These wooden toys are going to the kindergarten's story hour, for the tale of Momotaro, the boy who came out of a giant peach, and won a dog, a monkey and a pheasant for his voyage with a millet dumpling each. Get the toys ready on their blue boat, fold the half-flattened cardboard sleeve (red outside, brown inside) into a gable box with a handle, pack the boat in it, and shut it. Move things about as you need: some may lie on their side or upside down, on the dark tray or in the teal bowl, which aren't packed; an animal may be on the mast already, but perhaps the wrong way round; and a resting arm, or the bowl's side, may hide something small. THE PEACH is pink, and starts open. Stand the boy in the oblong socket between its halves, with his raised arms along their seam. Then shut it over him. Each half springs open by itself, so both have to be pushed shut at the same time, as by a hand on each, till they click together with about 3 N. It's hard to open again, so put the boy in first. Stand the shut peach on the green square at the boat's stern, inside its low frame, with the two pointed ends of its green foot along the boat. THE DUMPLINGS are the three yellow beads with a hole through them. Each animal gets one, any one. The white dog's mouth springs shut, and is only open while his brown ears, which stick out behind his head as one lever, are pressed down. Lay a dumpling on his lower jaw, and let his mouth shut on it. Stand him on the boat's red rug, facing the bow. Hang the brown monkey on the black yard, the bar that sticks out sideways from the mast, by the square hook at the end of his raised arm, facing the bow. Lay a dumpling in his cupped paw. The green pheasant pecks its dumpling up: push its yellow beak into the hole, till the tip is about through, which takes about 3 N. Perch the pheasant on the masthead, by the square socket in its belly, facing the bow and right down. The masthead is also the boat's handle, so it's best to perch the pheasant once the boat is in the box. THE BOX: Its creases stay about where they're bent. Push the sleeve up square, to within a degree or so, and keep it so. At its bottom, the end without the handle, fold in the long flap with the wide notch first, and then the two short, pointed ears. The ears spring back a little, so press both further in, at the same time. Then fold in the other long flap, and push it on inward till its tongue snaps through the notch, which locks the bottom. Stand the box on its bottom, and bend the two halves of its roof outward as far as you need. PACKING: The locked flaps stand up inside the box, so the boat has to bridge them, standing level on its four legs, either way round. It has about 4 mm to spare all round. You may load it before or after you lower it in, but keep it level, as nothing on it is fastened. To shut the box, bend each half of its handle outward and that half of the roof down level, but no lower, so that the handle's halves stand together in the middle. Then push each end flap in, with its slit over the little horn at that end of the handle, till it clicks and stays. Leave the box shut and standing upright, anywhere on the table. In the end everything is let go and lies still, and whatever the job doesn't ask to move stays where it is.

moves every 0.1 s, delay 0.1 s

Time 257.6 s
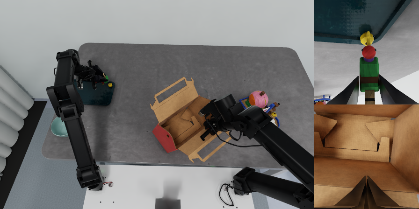C558 R554678336469589535572498569000 L435697415564571529472487595023

R505482494 L503495500
R504491495 L503495500
R504494495 L502495500
R504493496 L502495500
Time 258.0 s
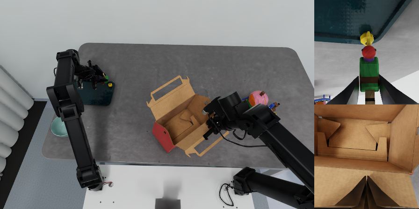C558 R555673334469588535572498569000 L435697415564571529472487595023

R503492496 L503495500
R503493496 L502495500
R503493496 L502495500
R503493497 L502495500
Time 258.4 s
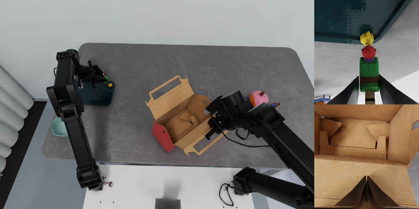C558 R556669333469588535572498569000 L435697415564571529472487595023

R502494497 L503495500
R502496497 L503495500
R501499498 L502495500
L502495500
